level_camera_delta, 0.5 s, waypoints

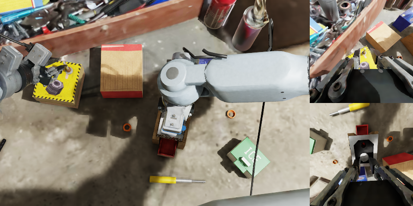R 55 1057 247, 0 100 1, -98 0 22, 25. L -261 1009 382, 39 77 50, 79 -1 -61, 30. Camera 1177, 0 97 26, 100 0 0

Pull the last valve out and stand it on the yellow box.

R500500500500500500475 L502495503501500500501
